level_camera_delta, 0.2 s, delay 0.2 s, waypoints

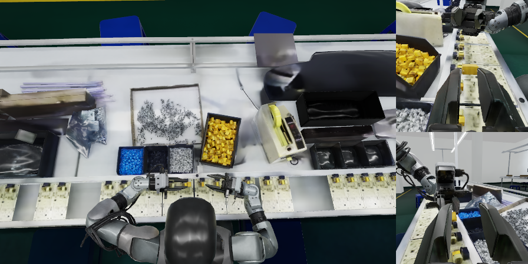R 51 871 127, -94 -28 19, 19 3 98, 28. L -40 905 117, 99 12 2, 2 -2 -100, 16. Camera 1079, 1 94 34, 100 -1 0

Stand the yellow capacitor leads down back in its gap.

R475502497501482505501 L509482505502498477484
